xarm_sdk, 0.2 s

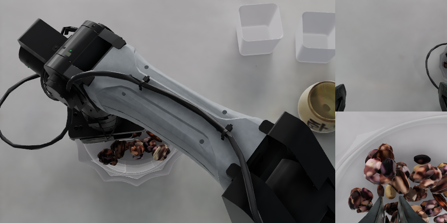R 282 94 35, -2 -2 -100, 12 -99 2, 17. L 273 328 306, 46 1 -89, 1 -100 -1, 98. Camera 63 11 772, 32 0 -95, 1 -100 0
right.set_servo_cartesian([282.0, 94.2, 35.2, 179.0, 1.2, 6.7])
right.set_gripper_position(150)
left.set_servo_cartesian([272.9, 328.3, 306.2, -179.6, -27.2, 0.2])
left.set_gripper_position(850)

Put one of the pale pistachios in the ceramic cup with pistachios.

right.set_servo_cartesian([281.3, 93.4, 30.1, 179.3, 1.3, 6.7])
right.set_gripper_position(146)
left.set_servo_cartesian([272.9, 328.3, 306.3, -179.6, -27.2, 0.2])
